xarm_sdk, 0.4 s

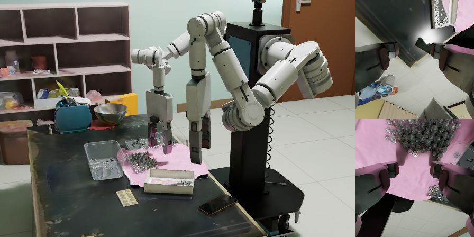R 431 -107 52, 0 0 -100, 33 -95 0, 101. L 445 430 261, -7 -3 -100, -65 -75 7, 102. Camera 986 1676 887, -32 -88 -34, -94 34 0
right.set_servo_cartesian([431.3, -106.6, 52.3, -179.9, -0.1, 19.0])
right.set_gripper_position(850)
left.set_servo_cartesian([445.1, 429.8, 261.0, 176.1, 1.7, -41.0])
left.set_gripper_position(850)

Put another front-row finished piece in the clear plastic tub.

right.set_servo_cartesian([436.1, -108.2, 42.1, -180.0, -0.1, 21.9])
right.set_gripper_position(243)
left.set_servo_cartesian([443.0, 428.1, 258.8, 175.9, 1.8, -41.1])
